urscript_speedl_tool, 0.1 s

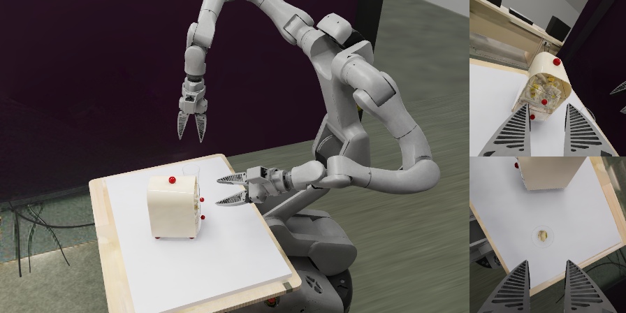R -168 910 1464, -11 99 -2, -99 -10 9, 69. L -47 937 1160, -87 42 27, 4 -49 87, 70. Camera 1123, 0 56 83, 100 0 0

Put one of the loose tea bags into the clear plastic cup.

halt
